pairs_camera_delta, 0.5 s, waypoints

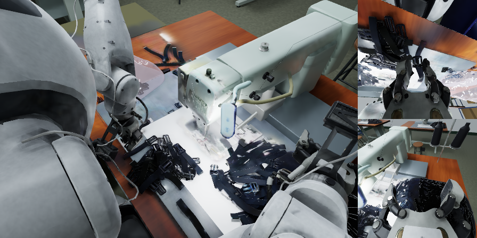R 303 56 480, 63 -39 67, 77 47 -44, 120. L -152 74 796, 0 66 75, -83 -43 37, 24. Camera 720, 0 -66 -75

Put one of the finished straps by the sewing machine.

L: position x=-15 y=-23 z=+16 rotation rx=+0.1 ry=-19.0 rz=-21.7 grip=-24
